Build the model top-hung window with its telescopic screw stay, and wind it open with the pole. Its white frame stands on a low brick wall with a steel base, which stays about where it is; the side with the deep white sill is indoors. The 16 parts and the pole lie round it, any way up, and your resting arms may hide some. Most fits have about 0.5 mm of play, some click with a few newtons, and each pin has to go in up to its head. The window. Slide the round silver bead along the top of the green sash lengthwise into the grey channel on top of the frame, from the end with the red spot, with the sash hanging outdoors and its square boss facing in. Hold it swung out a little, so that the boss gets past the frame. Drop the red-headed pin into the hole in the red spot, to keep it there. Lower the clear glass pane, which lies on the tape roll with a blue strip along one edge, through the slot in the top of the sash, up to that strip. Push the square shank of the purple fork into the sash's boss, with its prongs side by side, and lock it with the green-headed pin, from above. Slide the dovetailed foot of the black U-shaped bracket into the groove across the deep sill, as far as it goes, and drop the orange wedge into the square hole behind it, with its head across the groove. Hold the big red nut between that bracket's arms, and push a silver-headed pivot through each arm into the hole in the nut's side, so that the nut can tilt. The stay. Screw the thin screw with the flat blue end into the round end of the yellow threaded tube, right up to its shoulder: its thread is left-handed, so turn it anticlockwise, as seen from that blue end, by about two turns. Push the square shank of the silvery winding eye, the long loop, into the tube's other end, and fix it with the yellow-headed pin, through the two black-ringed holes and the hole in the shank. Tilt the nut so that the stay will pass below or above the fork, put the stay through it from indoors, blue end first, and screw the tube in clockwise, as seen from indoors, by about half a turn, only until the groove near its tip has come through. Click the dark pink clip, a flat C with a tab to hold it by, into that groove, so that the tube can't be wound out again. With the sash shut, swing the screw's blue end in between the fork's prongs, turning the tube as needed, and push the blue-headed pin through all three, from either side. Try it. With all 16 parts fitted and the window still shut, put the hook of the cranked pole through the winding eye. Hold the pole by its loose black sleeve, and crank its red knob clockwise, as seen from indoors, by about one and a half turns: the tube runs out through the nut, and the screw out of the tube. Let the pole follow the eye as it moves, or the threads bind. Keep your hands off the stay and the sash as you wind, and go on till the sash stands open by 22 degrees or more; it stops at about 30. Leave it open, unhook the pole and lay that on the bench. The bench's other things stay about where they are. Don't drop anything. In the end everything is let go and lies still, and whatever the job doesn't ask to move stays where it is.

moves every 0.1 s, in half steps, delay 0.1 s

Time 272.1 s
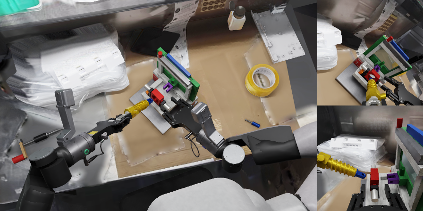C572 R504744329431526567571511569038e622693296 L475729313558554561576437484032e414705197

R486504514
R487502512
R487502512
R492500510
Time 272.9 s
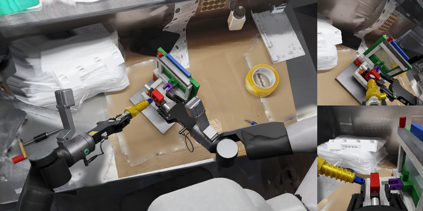C572 R501746333430525567571512569038e619695298 L475729313558554561576437484032e414705197

R494500504
R496500505500500500462
R499500504500500500462
R499500502500500500475
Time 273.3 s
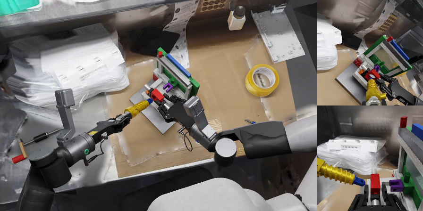C572 R500746333430525567571512569022e618696299 L475729313558554561576437484032e414705197

R500498500500500500481
R500498500500500500481
R500500500500500500481
R500498500
R500498500
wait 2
R501500503493500508490
R503500503485500516490
R505502504476500523490
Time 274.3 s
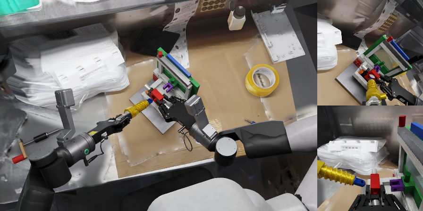C572 R500746333429525566571518569019e619695298 L475729313558554561576437484032e414705197

R507502505471500530490
R507502505472500528490
R507504505475500527490
R505504504481500521490
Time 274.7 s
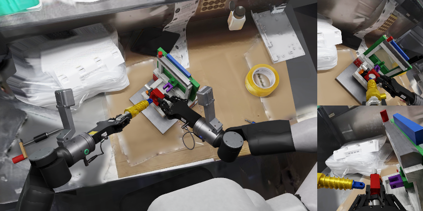C572 R500746334424523561564545562019e621694296 L475729313558554561576437484032e414705197

R505504504486502514490
R504502501493502506490
hold
hold
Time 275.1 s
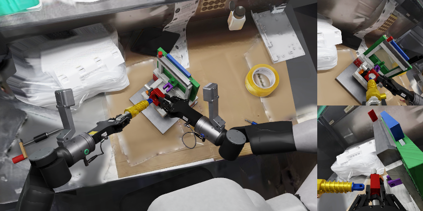C572 R501746335423522560560555558019e622694296 L475729313558554561576437484032e414706197

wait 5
L499502502
L501504503503500497490
L503508503505502493490
L506514502504504489490
L509518510503502493490
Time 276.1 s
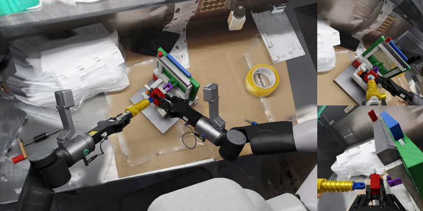C572 R501746335423522560560555558019e622694295 L475730314560551562574436481032e415706197

L514520514
L518514513
L516512515
L514510514
